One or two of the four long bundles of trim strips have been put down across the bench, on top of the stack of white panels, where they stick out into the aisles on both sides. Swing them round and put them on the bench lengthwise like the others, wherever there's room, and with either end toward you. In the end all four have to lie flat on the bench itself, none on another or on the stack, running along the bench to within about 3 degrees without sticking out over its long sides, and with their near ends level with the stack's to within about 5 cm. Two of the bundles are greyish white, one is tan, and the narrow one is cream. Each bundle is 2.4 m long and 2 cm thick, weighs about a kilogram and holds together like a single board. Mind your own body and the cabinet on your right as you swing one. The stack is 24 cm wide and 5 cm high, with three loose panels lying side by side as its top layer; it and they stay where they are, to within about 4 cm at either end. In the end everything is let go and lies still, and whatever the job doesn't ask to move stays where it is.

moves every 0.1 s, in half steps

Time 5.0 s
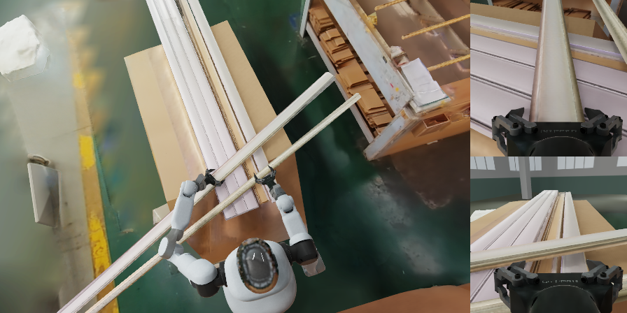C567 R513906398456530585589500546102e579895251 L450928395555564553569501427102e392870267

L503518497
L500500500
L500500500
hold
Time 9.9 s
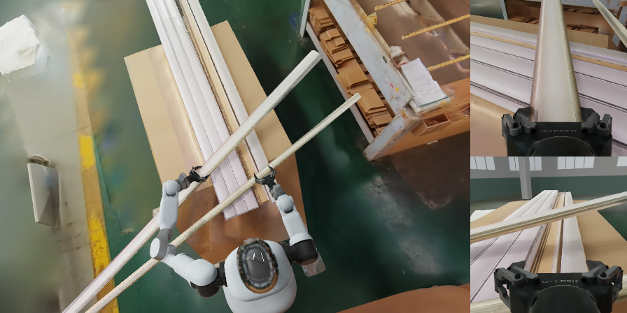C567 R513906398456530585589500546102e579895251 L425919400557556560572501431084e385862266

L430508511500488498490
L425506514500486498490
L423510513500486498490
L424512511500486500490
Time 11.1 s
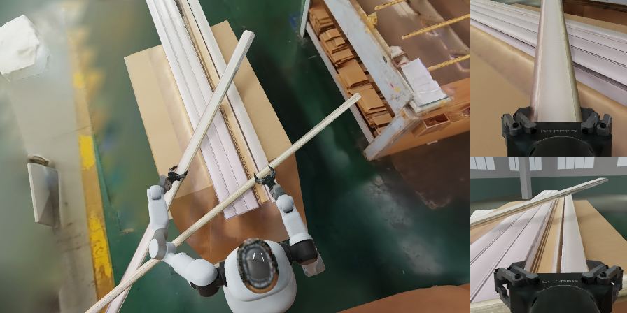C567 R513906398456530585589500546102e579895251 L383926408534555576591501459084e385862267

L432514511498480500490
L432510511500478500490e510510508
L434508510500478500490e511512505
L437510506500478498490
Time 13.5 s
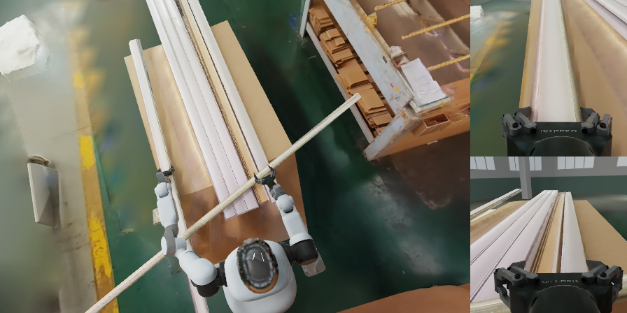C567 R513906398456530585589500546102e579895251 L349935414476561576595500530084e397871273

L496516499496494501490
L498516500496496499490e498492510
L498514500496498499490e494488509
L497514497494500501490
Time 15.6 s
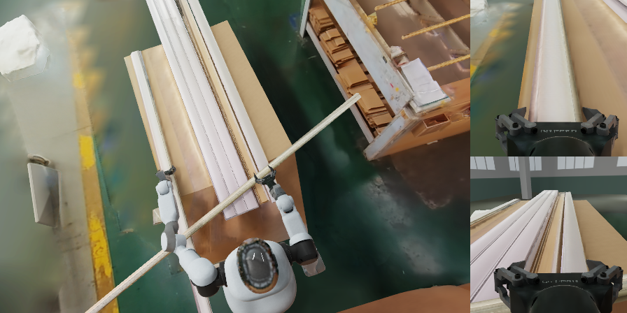C567 R513906398456530585589500546102e579895251 L349940414474565572594500533098e397868277

L499508494498500500506
L501506496
L501504496
L500504498
L500492498
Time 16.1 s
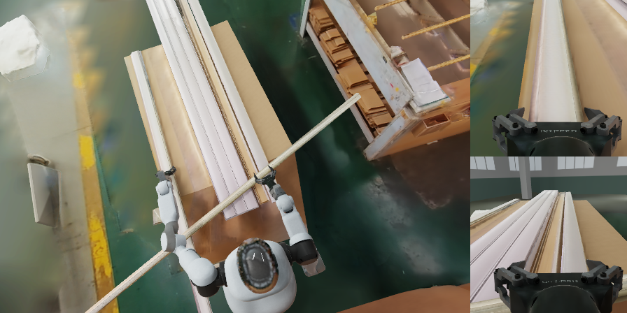C567 R513906398456530585589500546102e579895251 L349941414475565571594500533101e397868277

L500478500
Re532492511 L509454498500502500500
Re540490515 L520442494502504500500
R498496500 L544410487504512501500
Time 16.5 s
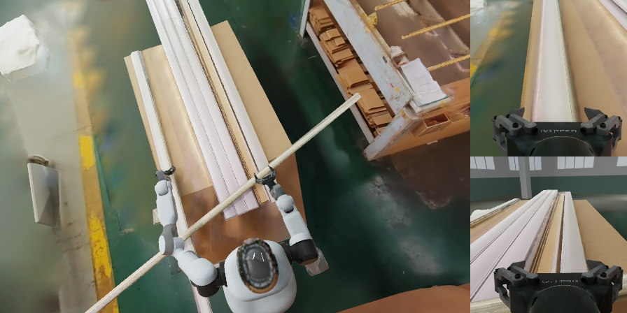C567 R514906398456531585589500546102e583894252 L351933411476566571595500532101e393868271

R498490500 L566388480504520499500e451488434
R500482500 L593388472506528499471e444478422
R502476500e535490518 L614410460506532501471
R502464502e542488524 L630456449504536501478
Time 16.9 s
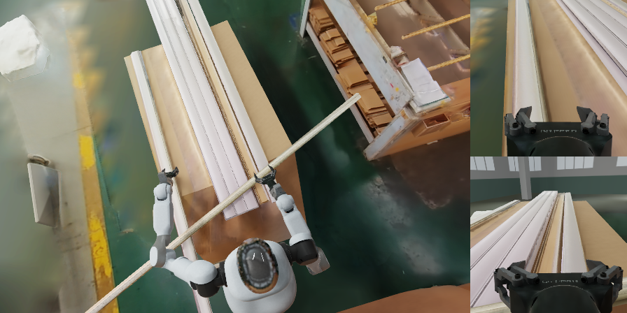C567 R514903398456530585589500546102e585894253 L368915404490565576599499514076e384865257

R500460500 L628474451504536501494e460468433
R498452500 L624486448504534501500e460460442
R500450500 L623488448504534501500
R502448502e529492527 L627494447502534498500
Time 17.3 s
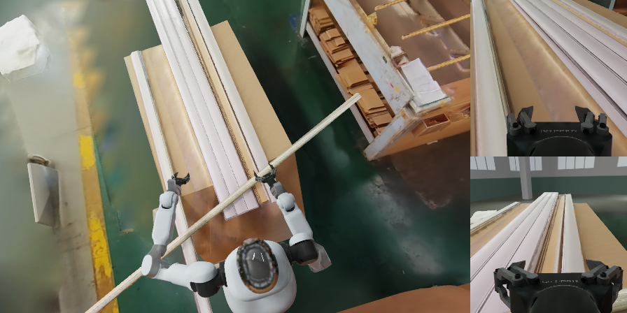C567 R513895397456531584589500546102e587893256 L389913394506563578600499493073e377859246

R502448502e532490530 L624494448502534498500
R498452500 L621494447504534501500e478464472
R498454500 L619498447504534501500e478462479
R500462500 L621500445502534498500
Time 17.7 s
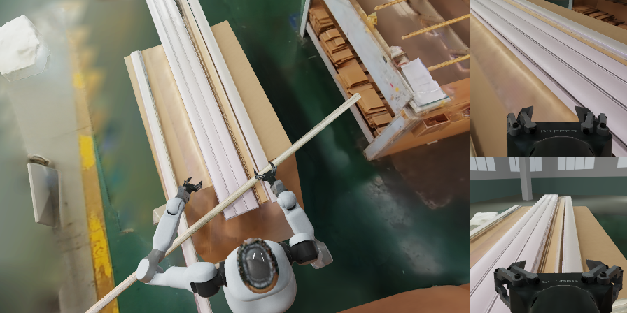C567 R513885398456530584589500546102e590893261 L416913382526561574595499468073e373853240

R502468500e537486529 L621498447504534499500
R500480500e547480529 L619504445504534499500
R498488498 L619508443502534498500
R497496497 L617508444502534498500
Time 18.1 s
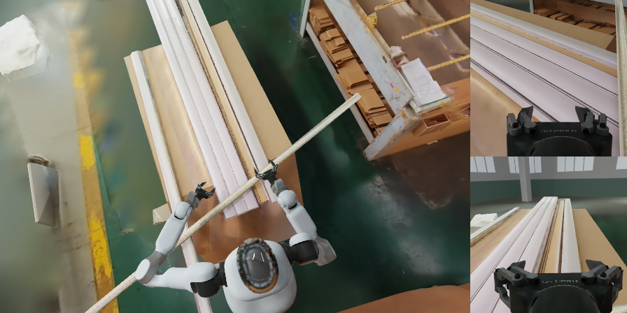C567 R514881398456530585589500546102e594891264 L436914373542560569586499449073e373852238

Re535482518 L617508446502532498500
Re546476523 L619510445502532498500
L621510445504534499500
R498504498 L600508455504528499500
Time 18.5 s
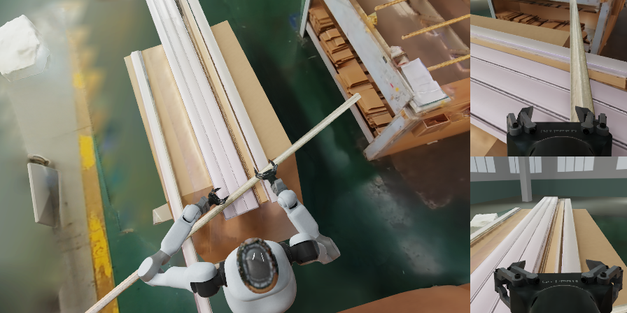C567 R513881398456530585589500546102e599888267 L461917360558558557570500429073e374855240

Re537478519 L582504465502522498500
Re548470525 L552500479502514500500
L534498487502510498500
L515498495e496494509
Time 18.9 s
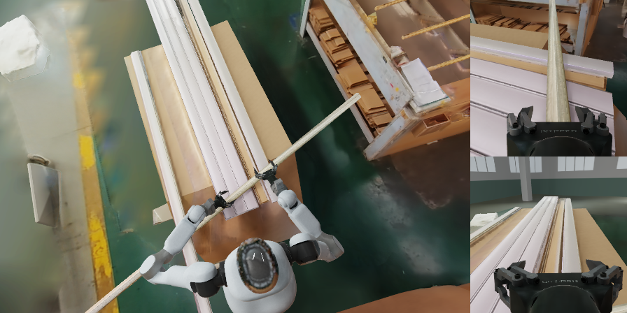C567 R513881398456530585589500546102e604886269 L471918356564557552563500422073e375857242

Re518486510 L506498501e496492507
Re520486511 L497498503
L497498503
hold
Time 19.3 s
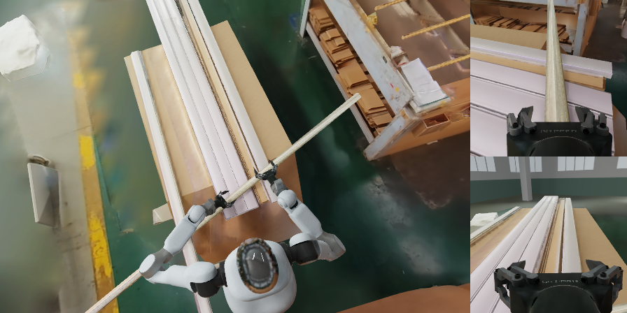C567 R513881398456530585589500546102e605885270 L472918356564557551563500422073e375856243

hold
hold
hold
hold
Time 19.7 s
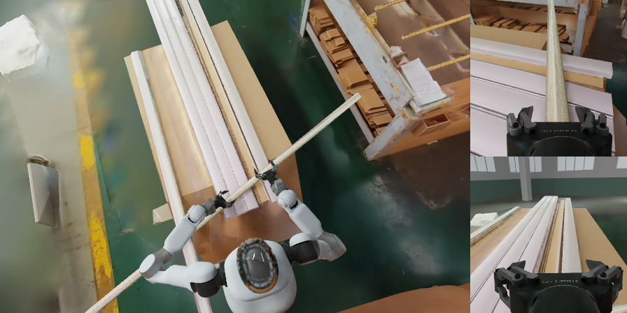C567 R513881398456530585589500546102e606884270 L471917356564557552563500422073e375856243

hold
L500506498
L501512494
L502516492
L505518489
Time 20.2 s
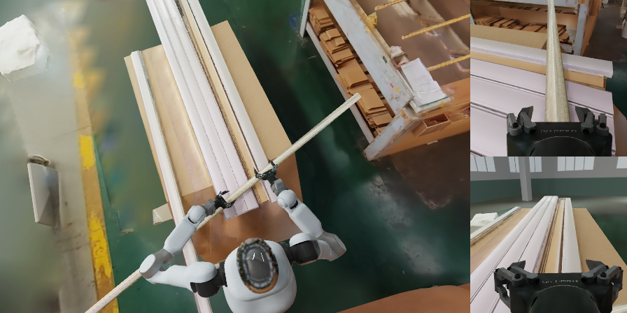C567 R513881398456530585589500546102e606884270 L471919356564557552563500422073e375856243

L504516491
L504516491
L503518495
L503520497
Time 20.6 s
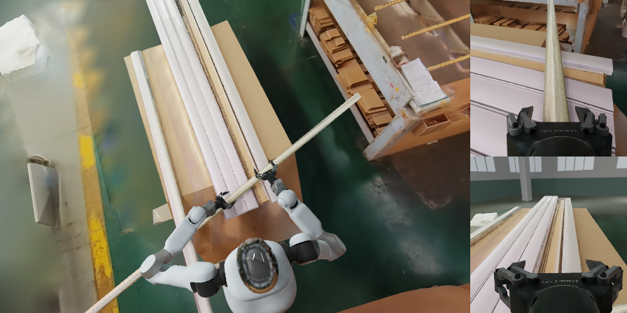C567 R513881398456530585589500546102e606884270 L472921355564557552563501422073e375857242

L501518494
L501518494
L501518496
L503518497
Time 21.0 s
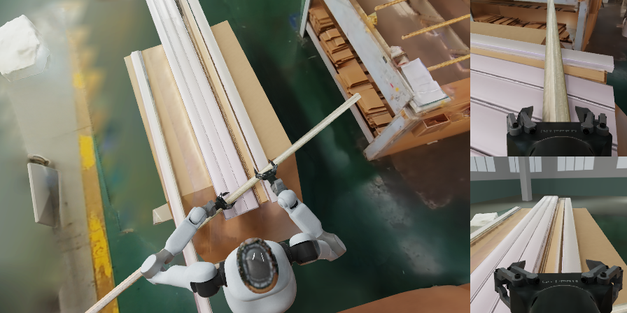C567 R513881398456530585589500546102e606884270 L472924355564557552563501422073e376858242

L503518497
L503518497
L501516496
L501518494
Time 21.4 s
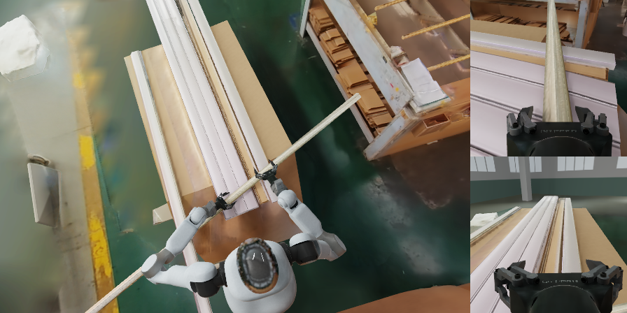C567 R513881398456530585589500546102e606884270 L471926355564557552563501422073e376858243

L503520495
L503518495
L500500500
L500500500500500500500
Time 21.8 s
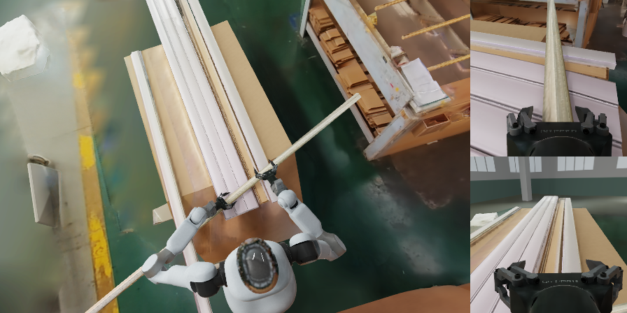C567 R513881398456530585589500546102e606884270 L472927355564556552563501422073e377859243

hold
hold
L500502498
L500500498
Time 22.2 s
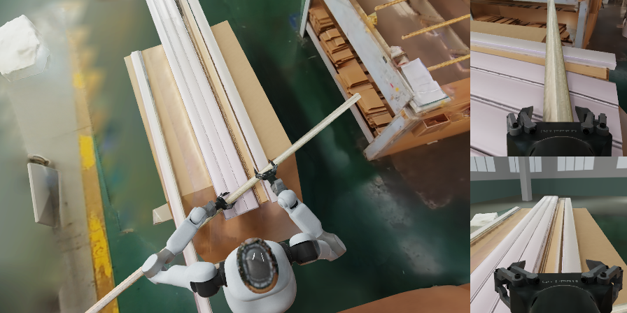C567 R513881398456530585589500546102e606884270 L472927356564556552563501422073e377859243

L500498498500500500460
L500498498500500500460
L500500498500500500460
L498502502500500500460
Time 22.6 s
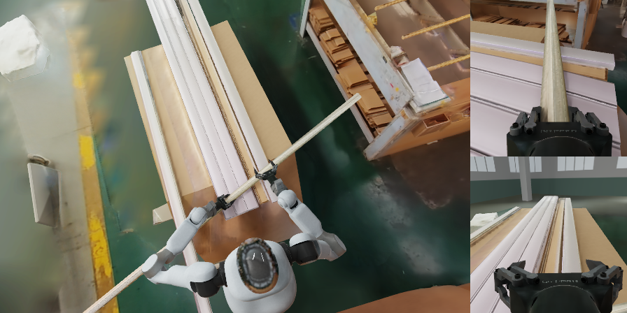C567 R513881398456530585589500546102e606884270 L472926355565556552562501422043e377859243

L498502502500500500460
L498502502500500500460
L498502502500500500460
L498496502
L498488502
L498474502
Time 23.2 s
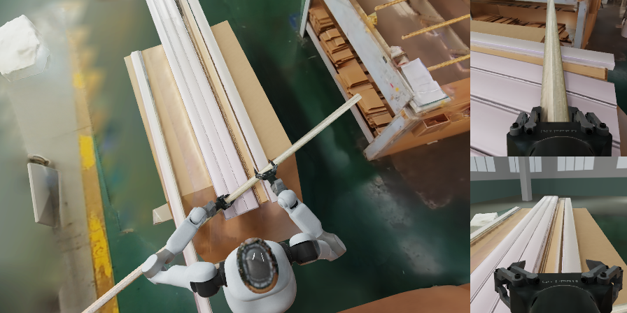C567 R513881398456530585589500546102e606884270 L472926355565556552562500422043e377859243

L500460502
L505446505
L513434507
L515434507505502497490
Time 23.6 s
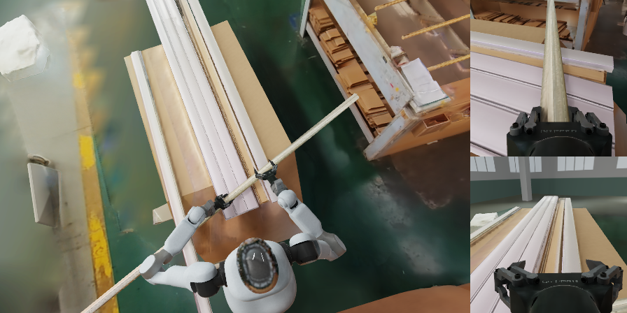C567 R513881398456530585589500546102e606884270 L470920354563558551563500422043e375856242

L515442507505502497490
L511462507
L511472507505502497490
L511478505
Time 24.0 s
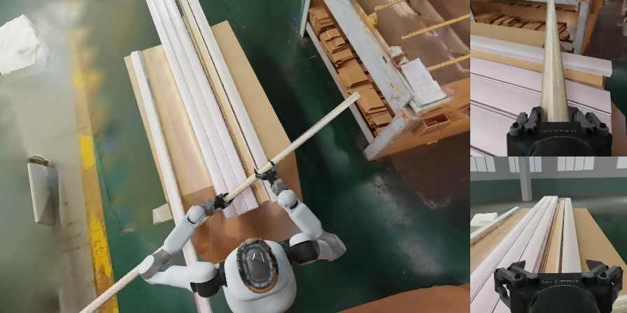C567 R513881398456530585589500546102e606884270 L470917354563558551563500422043e374855242

L511478505
L511478505
L511478507
L509482506
L505490503
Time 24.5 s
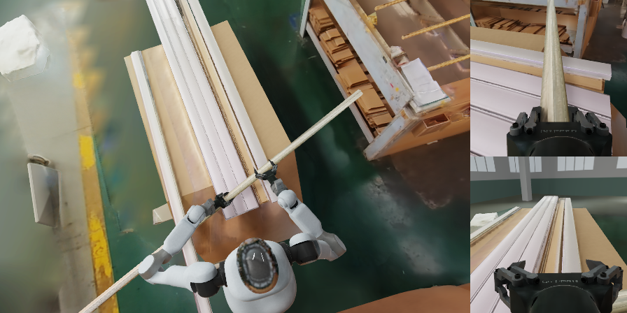C567 R513881398456530585589500546102e606884270 L471915355564557552563501422043e374855242

L504496499
hold
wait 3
L500500502
L497500503500498498490
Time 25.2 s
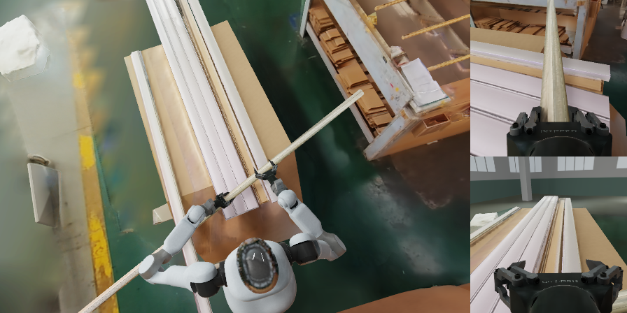C567 R513881398456530585589500546102e606884270 L472914355564556552562501422043e374855242

L490500506500496498490
L486502509500494500490
L477506511500492502490
L475508513498492500490
